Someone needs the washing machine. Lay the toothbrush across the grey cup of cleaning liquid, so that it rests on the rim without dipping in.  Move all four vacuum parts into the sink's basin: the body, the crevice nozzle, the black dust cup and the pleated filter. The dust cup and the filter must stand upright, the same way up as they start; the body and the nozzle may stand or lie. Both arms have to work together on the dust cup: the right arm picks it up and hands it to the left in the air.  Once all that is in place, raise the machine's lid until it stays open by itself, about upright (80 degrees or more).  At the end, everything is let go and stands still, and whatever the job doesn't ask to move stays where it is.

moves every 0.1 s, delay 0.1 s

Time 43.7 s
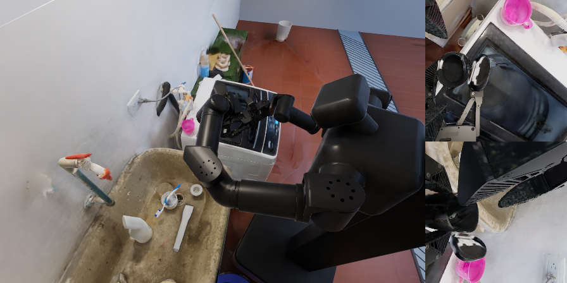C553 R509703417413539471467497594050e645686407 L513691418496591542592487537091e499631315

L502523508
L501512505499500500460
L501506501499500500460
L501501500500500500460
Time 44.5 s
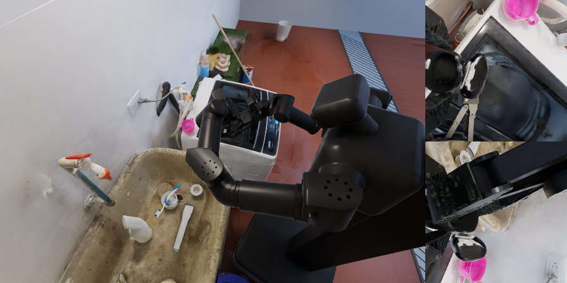C553 R509703417413540471467497594050e645686407 L513698421497591542591485538066e501635317

R499498499
hold
hold
hold
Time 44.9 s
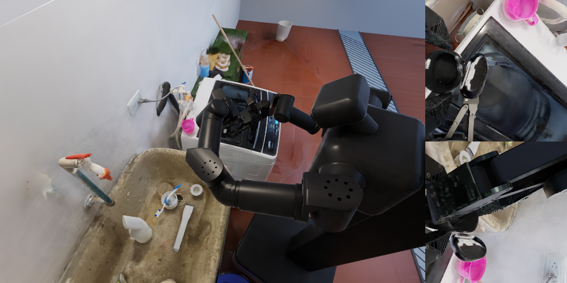C553 R509703417413540471467497594050e645686407 L513698421497591542591486539066e501635317

R500499499500499500528
R500499499500499500528
R500500500500500500525
R502505503500501498512 L498500500
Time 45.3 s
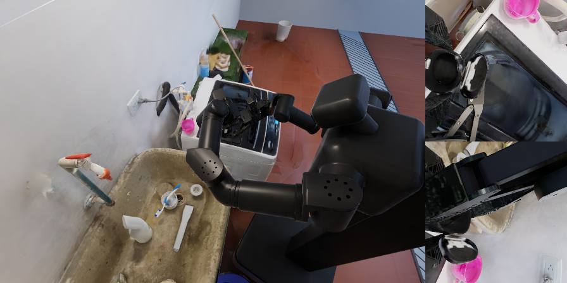C553 R509702416413538470466497594070e644686407 L514699421498591542591485538066e501636317

R502505502 L498500500
R501502501 L498500500
R501502501 L498500500
hold
R507498503 L492500496
R513495505 L486500491
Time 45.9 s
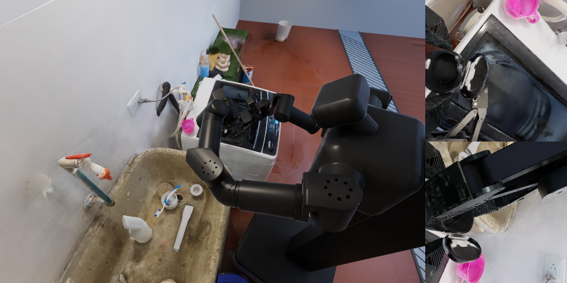C553 R509702417413540470466497594077e645686408 L514699421497591542591485538066e500636316

R530489514501498498500 L470499481500500501490
R543485520502497495500 L458497474
R547489532508491488500 L447497468500500502490
R545495535512484481500 L443497465
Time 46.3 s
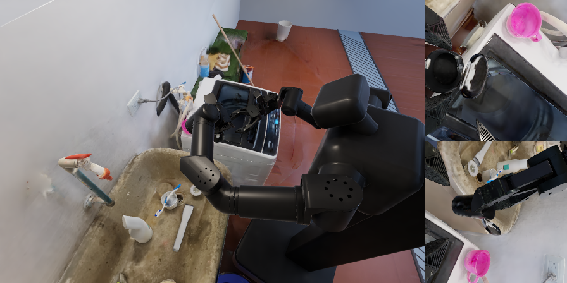C553 R523699422418545466461498592077e652681414 L501700412497591542592486537066e498634309

R539496544515483479500 L442501464499499502490
R535497543514483479500 L443505465
R534501541514483478500 L446513465500499502490e497501478
R533502542514482478500 L446518465e498503479
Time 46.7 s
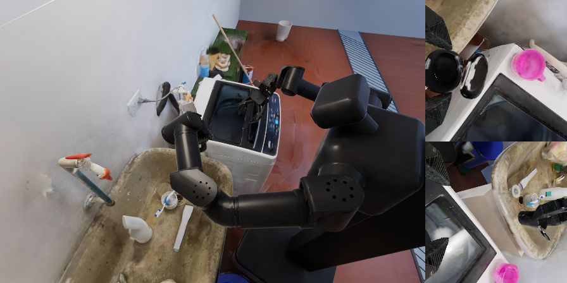C553 R540699435446573458438500578077e652663437 L478702398494591541592489537066e495631299

R532505541514482479500 L452526466499500500490
R531506541514483479500 L452530466499500501490
R531509538513483479500 L454534466
R529511537513482479500 L455537466499499502490
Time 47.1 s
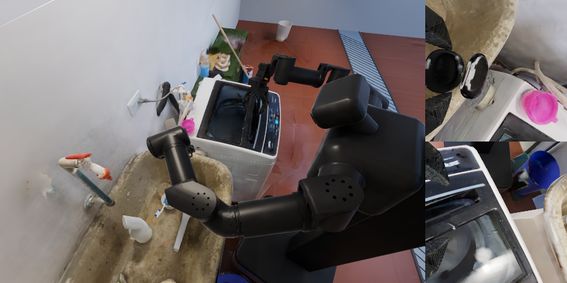C553 R555703450485592464420510559077e645648450 L457712385492591542593491536066e494632293

R529514535512482479500 L456541467
R527516532511482479500e477481510 L458543467498500501490
R528518532512483479500e478472512 L462541470
R530516537513483479500 L469540474
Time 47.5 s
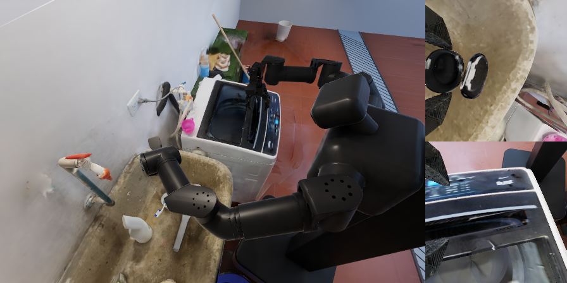C553 R568711463523595481413529539077e636642453 L439727373490591541593494536066e495635292

R524516532511485483496 L482536484e507521516
R518519523509488486500 L493533491e508521515
R509519511504494493500 L502525501
R501518502 L502519500
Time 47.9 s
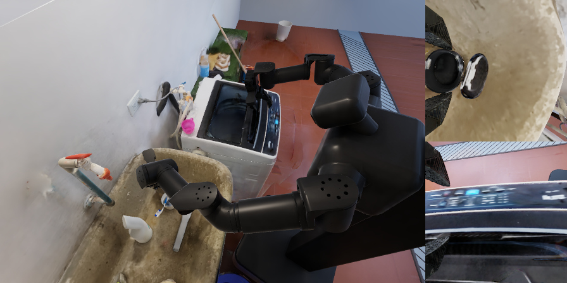C553 R578718474546589500415544528075e629637455 L432741367490591540593495536066e497642298

R499510500 L501509499
R500505498e496496501 L502504499
Re497494502
R499498502
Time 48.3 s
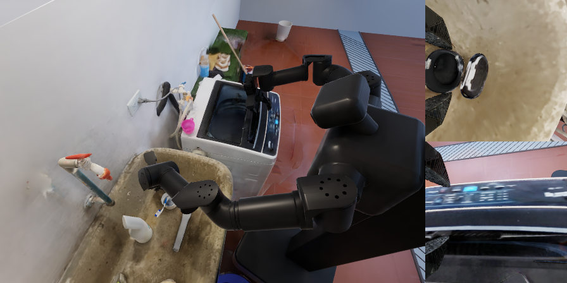C553 R579722474547588500415545527074e627637455 L432744367490591540593494536066e498644300

R499498501
hold
hold
hold
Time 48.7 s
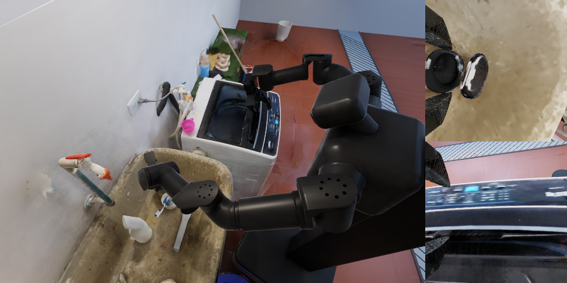C553 R579722475547588501415545527074e627636455 L432744367490591540593494536066e498644300

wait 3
R501506499 L500499500500500501525
R503512499 L500499500500500501525
R507520498 L500500500500500500522
R509525498 L500501500499500500512
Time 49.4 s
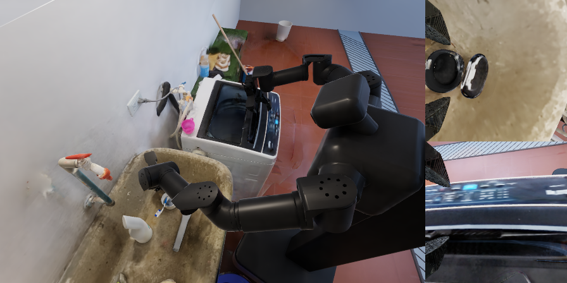C553 R579725475546589501414544527074e627637455 L432744367490591540593495536082e498644300

R509524497e496501499
R508521497e495499500
R505514501 L500494498
R504512500 L500489496
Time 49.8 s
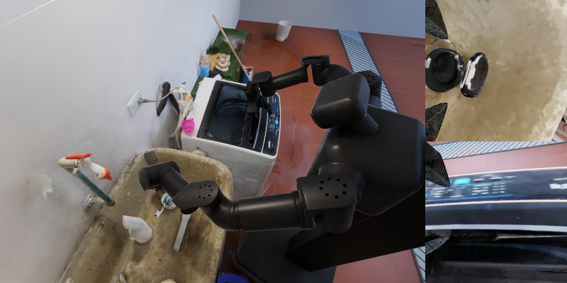C553 R582734474546589501415544527074e627638455 L433744367490591539593495536090e498644299

R505511498 L500476492
R506510497 L501466490
R504505499 L500460489
R502502500 L502460490
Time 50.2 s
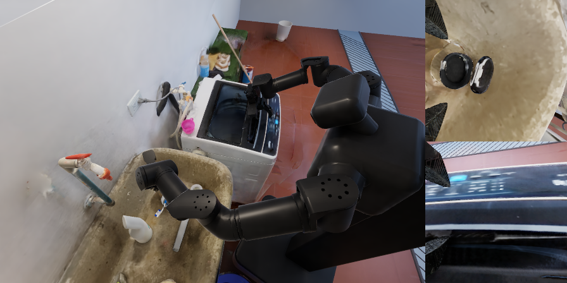C553 R584737473546589501415544527074e627639454 L434735363490592539593495537090e496639291

Re496494502 L501470493
Re495493502 L499480497
R500499502 L500491499e501501495
L499496500e501503498
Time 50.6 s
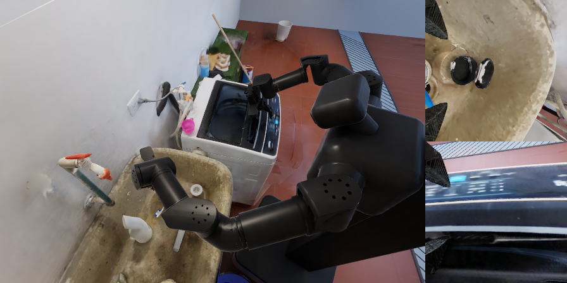C553 R584738474547588501415545527074e627637455 L434725360489592539593496536090e495635284

L502500501
hold
hold
hold
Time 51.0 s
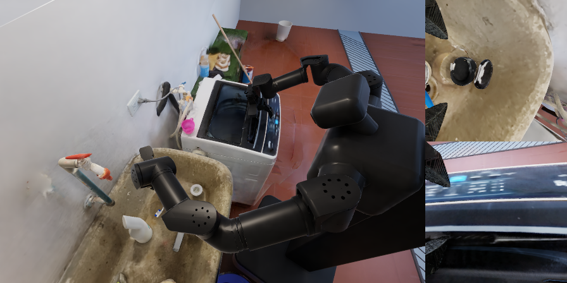C553 R584738474547588501415545527074e627637455 L434724360489591539593496536090e495635283

hold
hold
R503500499 L507498503502501500500
R506500499 L514496506504502500500
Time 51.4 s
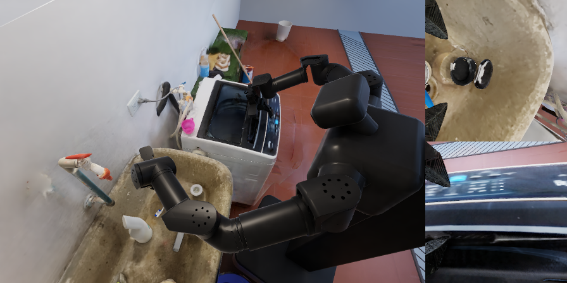C553 R584738473547589501415545527074e627637455 L435724360489591540593495536090e495635282

R509499499 L530491511508503502488
R510499500 L544486516511505503488
R508494500500500498500 L557483518513507502479
R508487499500501497500 L561482520514507502484
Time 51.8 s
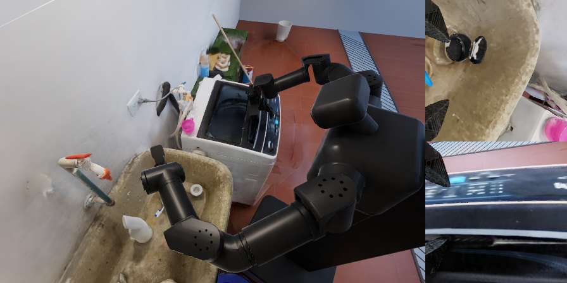C553 R585737473545589502414543527074e629636455 L448719365489585552595493531080e498637270

R509478499499501496500 L563484520514508503479e518512463
R509474498499501495500e503485504 L565486520514508503485e519513468
R508472499499501495500e502484504 L567490520515507502480
R507471499499501495500 L567494519514507501485
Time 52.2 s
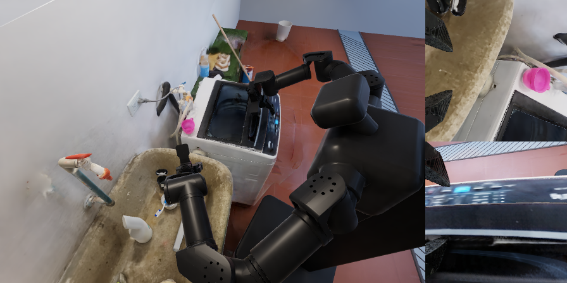C553 R586730472548588501415546527075e629633456 L473712375492571570598493519058e505641255

R507472499498502495500 L567500519514508502479
R506472499498502495500 L568503520514508502485
R506471499499501495500 L570509518513508501480
R505471500499501496500 L569511519514507501486e519531497
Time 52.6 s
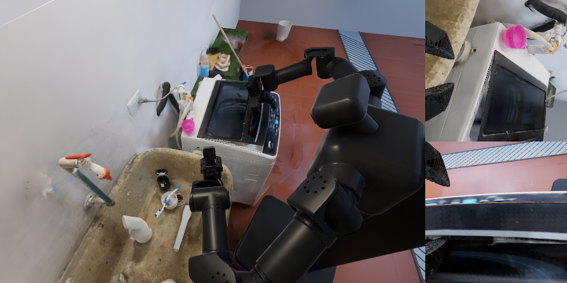C553 R585720472551586500417549527075e629629457 L498709384497554584600494507036e510646249

R504472500499502496500e498483502 L570515519514507501480e522539502
R504472500498502495500e495480502 L570517519514507500485
R504474500499501495500 L566518521513507500484
R504477500499501495500 L565521522512506500490
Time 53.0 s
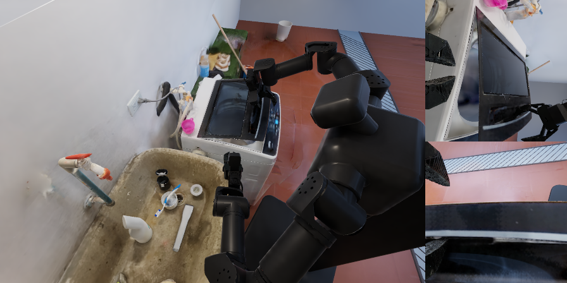C553 R584710472554584499419552526076e628623458 L524713393504535594600498496014e518659251

R506486500499501496500 L549522526509504500488
R507491500500501497500 L535525528504503499493e525536526
R508495500500502497500e497488500 L517518525e519526522
R508496500499502497500e495485500 L507512519
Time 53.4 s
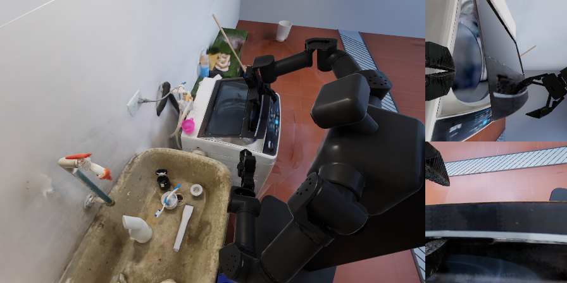C553 R584707472555584499419553526076e626620458 L542721403510524596599500490000e526673260

R507495500499501497500 L501506509
R508495500500501497500 L500501503
R508496500500501497500
R508497500499501497500
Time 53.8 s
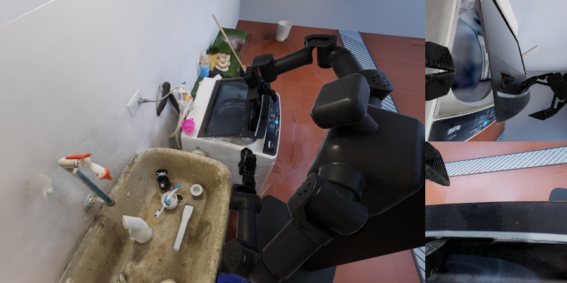C553 R583706472555584499419553526076e625617458 L544724407510524596600499490000e529677263

R508497500499501497500
R508497500499502497500
R508497499499502497500
R508497500500502497500
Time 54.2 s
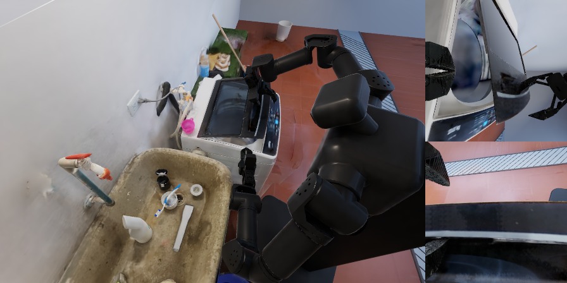C553 R583706472555584499419553526076e625616458 L543724407510524596599499490000e529677263

R508497500500501497500
R508497500499501497500
R508497500499501497500
R508497500500502497500
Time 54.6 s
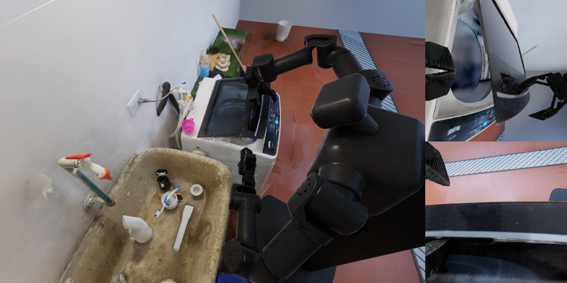C553 R583706472555584499419553526076e625616458 L543724407510524596599500490000e529677264

R508497500500502497500
R508497500499501497500
R508497500499501497500
R508497500499502497500
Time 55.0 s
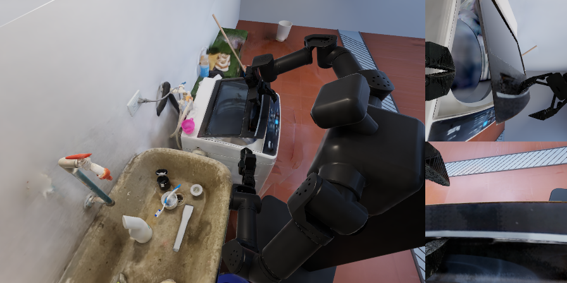C553 R583706472555584499419553526076e625616458 L543724407510524597599500490000e529677264

R508497499500502497500
R508497500500501497500
R508497500499501497500
R508497500499501497500
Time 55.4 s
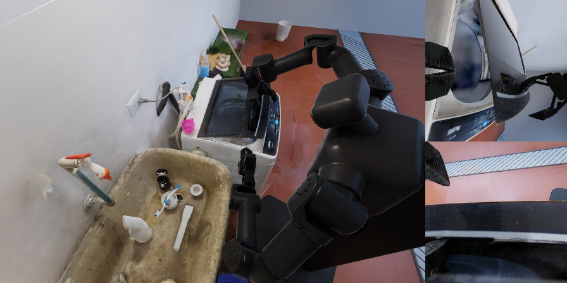C553 R583706472555584499419553526076e625616458 L543724407510524597599500490000e529677264

R508497500499502497500
R508497499500502497500
R508497500500501497500
R508497500499501497500
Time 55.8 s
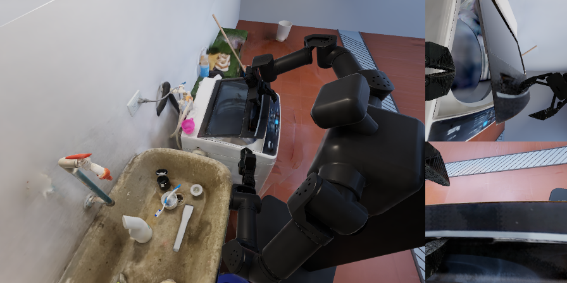C553 R583706472555584499420553526076e625616458 L543724407510524597599500490000e529677264

R508497500499501497500
R508497500499502497500
R508497499499502497500 L502500506
R508497500500502497500 L503500512
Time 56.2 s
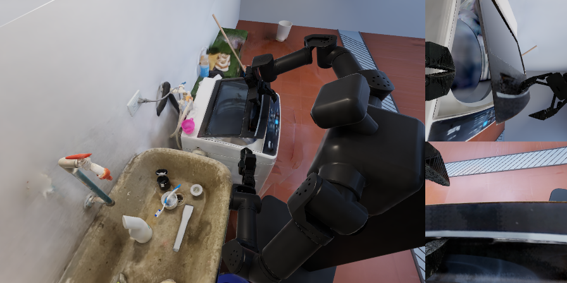C553 R583706472555584499419553526076e625616458 L543724407510524597599500490000e529677265

R508497500 L506500525
R508497500e497489500 L508500534
R508497500e496486499 L510498539
R508496500 L509498538e514514532
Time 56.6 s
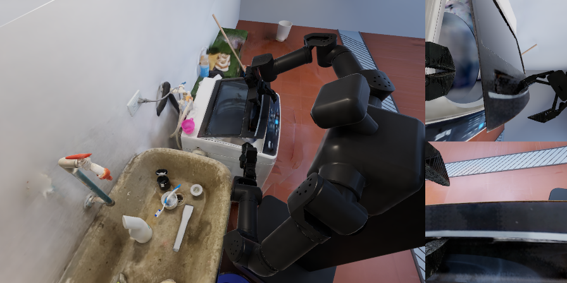C553 R583706472555584499420553527076e624615458 L546724418510524596599499490000e530681272

R508497500 L505492525e510509519
R508497500 L500485513
R504498501e492490498 L498485505
R499498502499501497500e486488497 L497484503
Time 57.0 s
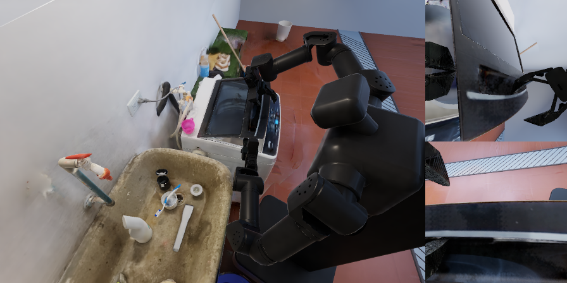C553 R583706472555583499420553527076e622613457 L549721426510525596599500489000e533684280

R493496504 L497491501
R488495505 L497492502
R481480506 L497492503
R478466506 L497492503
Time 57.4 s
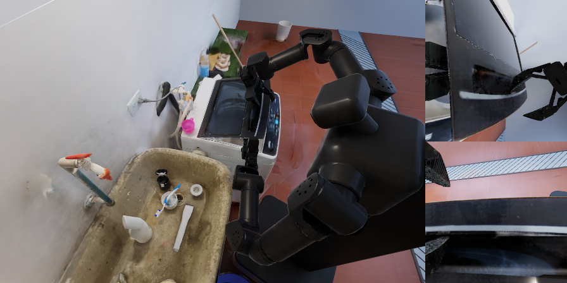C553 R581704473558582497422556527074e617609456 L549720426511526596599499489000e532683280

R481460506500500504500e497475496 L496486503
R489460503499501507500e510472498 L494479503
R515464499497502514500 L492469504503500501500
R536471492494502521500 L490459506504499501500
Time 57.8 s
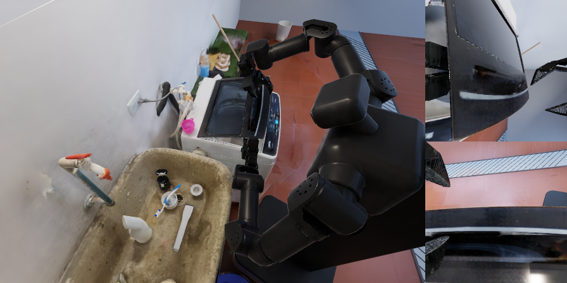C553 R576690473552585496418551526074e621604455 L548719425511528595599498489000e531682279

R554474488491504527500 L488454507505499501500e495497499
R558473484490504530500 L487454507505500501500e496497500
R555476483491505530500 L486455507505499500500
R549478484491505529500 L485455507504499501500
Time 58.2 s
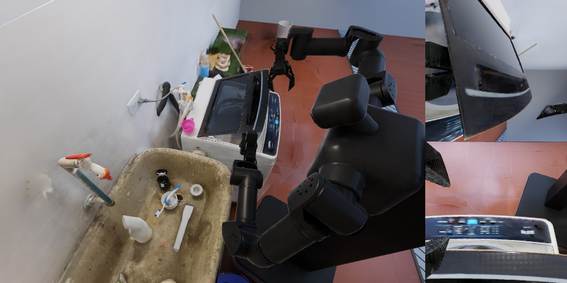C553 R596679468520597484406523523074e663613450 L545708426511528595599498490000e528681278

R544485490494505519500e559519454 L485456508504500501500
R534494496496505510500e536504468 L484456508505500501500
R516499497498501504500 L482457508505500501500
R507501500 L482457508504500502500
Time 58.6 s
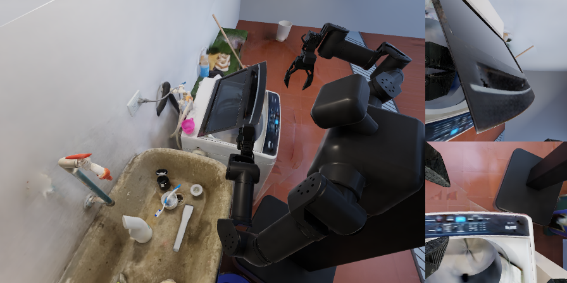C553 R609673464494597477403500526074e684623436 L540698427511528595599498490000e525679279

L480458508504499502500e494496508
Re502488499 L479458508505499501500e495497508
Re502486499 L478459509505499501500
R504502500 L476462508503500501500
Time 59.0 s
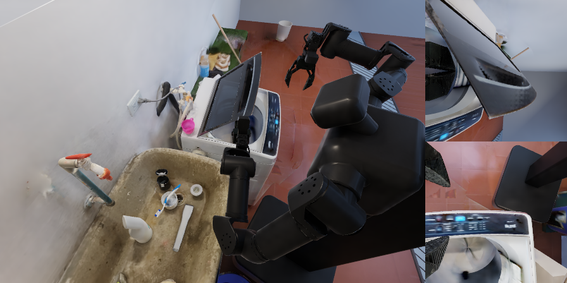C553 R610673464493597477404499527074e686621434 L534688428511527596599498489000e522676281

L473462509503499501500
L469463509504498502500
L469467508503499502500
Re501486500 L467471507502499502500
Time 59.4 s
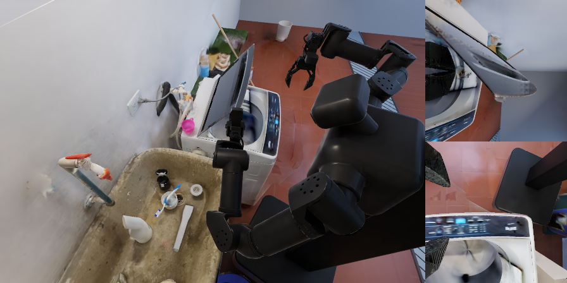C553 R610673464494597477404500527074e686620434 L527678430512526596599498489000e518673284

Re500485500 L465473508502498502500e493494512
R502502500 L464474508502497501500e495495512
L464477508502497501500
L464479507
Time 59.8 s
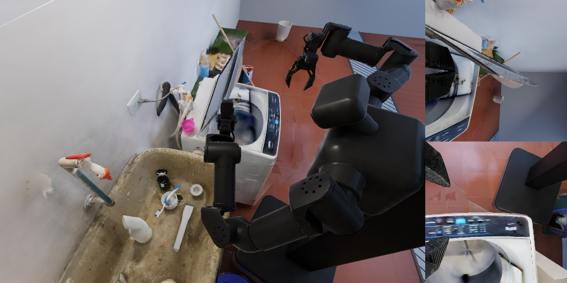C553 R610673464494597476404500527074e686617434 L516669433512525596599499488000e514670289

L462482507
Re500488500 L462484507
Re500487500 L461486507
R502501499 L461487506
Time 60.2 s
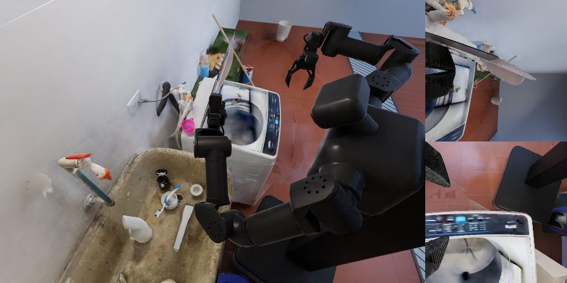C553 R610673464493597477404499527074e686615434 L504663436512524596599499488000e510666292

L465491505e496494511
L471494504e498496510
L482499502
Re500492500 L489502500
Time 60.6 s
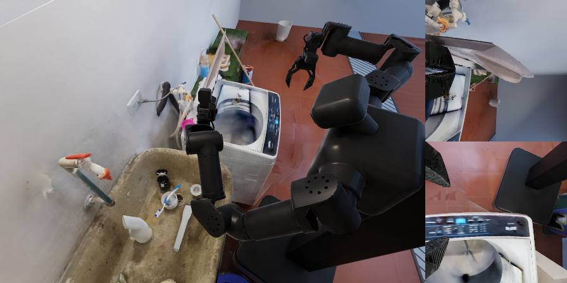C553 R610673464493597476404500527074e686614434 L495658438511523597599500489000e508663296

Re500493500 L493503499
R502501500 L493504499
L493504499
L494504499
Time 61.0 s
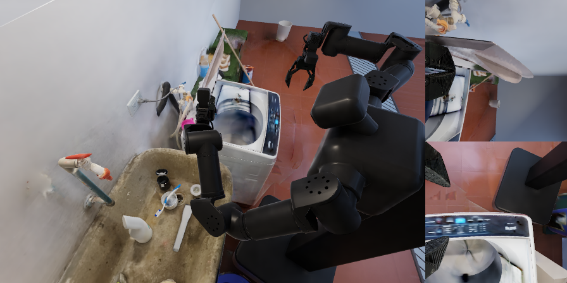C553 R610673464493597476404500527074e686612434 L494658438511523597599500489000e508663296

L495504499
L496504499
L497503499
L497503499
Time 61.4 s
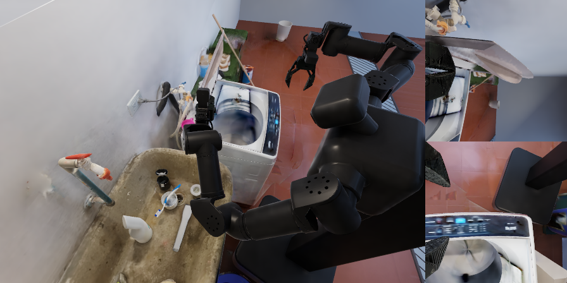C553 R610673464493597477404500527074e686612434 L493658438510523597599500489000e508663296

L497503499
L498503499
L498503499
L498503499
L499503499
L499503499
L499502500
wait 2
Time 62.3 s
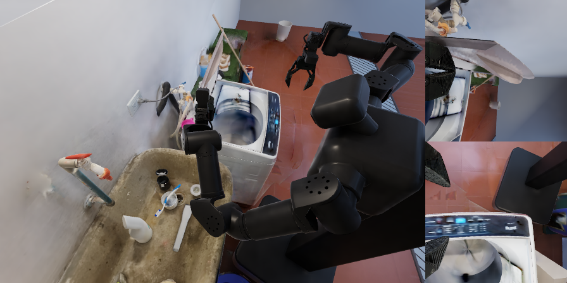C553 R610673464493597477404500527074e686612434 L493659438510524597600500490000e508663296

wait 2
L507502495500501499514
L513502490500501499508
L527503475500501499534
L541504464500502499530
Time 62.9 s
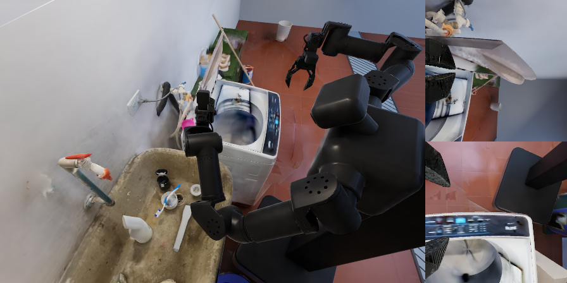C553 R610673464493597477404500527074e686612434 L494659434508524597600500492009e509664292

L545508457500502499540
L542508455501502499540e521516455
L533507466500503499540e518512467
L524505479500503499540
